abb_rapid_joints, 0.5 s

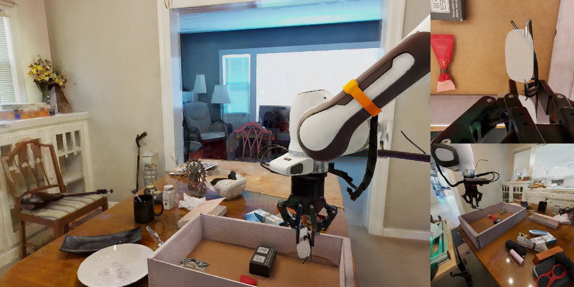R joints -20 -29 -1 -163 2 133 -119, 313 -116 181, -2 1 -100, -99 -12 2, 29. Camera 197 548 539, 47 -86 -19, -88 -48 -1
MoveAbsJ [-20.0,-28.8,-0.9,-163.1,1.9,133.3,-119.4], vmax, fine, tool0;
g_MoveTo 29.1;

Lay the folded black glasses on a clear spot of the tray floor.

MoveAbsJ [-17.5,-20.6,0.5,-171.0,3.9,150.9,-117.1], vmax, fine, tool0;
g_MoveTo 0.1;
